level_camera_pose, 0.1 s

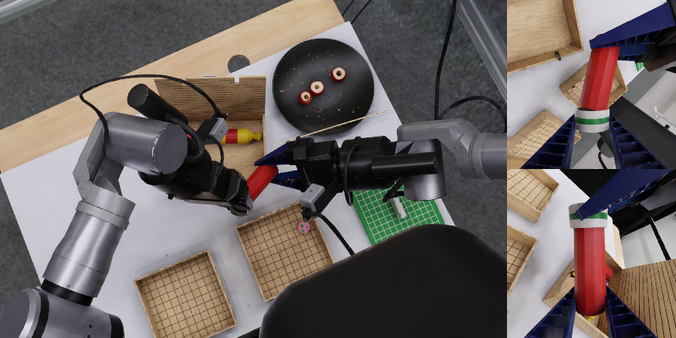R 16 1012 165, -90 43 -6, -36 -68 64, 34. L -26 971 100, 47 86 -17, 86 -49 -11, 42. Camera 1129, 0 99 17, 100 0 0
R504753291410543494464432564034 L494743275547586483586451489042

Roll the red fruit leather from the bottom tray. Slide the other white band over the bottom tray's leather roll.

R504753291410543494464432564021 L494743276547586483586451489029
